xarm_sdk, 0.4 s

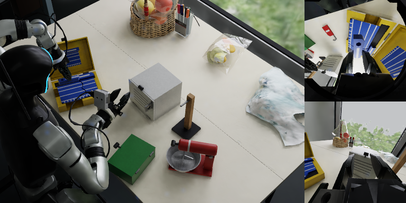R 317 -22 151, 95 28 12, 25 -94 24, 38. L 227 195 116, 16 -24 -96, 17 96 -21, 20. Camera -203 -794 1200, 42 49 -76, 77 -64 0
right.set_servo_cartesian([317.2, -22.1, 150.6, 64.0, -74.7, 131.4])
right.set_gripper_position(396)
left.set_servo_cartesian([226.5, 195.3, 115.7, -167.7, 11.4, 172.2])
left.set_gripper_position(212)

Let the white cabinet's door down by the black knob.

right.set_servo_cartesian([361.5, -28.8, 137.2, 177.7, -80.6, 2.7])
right.set_gripper_position(399)
left.set_servo_cartesian([226.7, 253.6, 68.5, -187.4, 17.3, 158.1])
left.set_gripper_position(96)
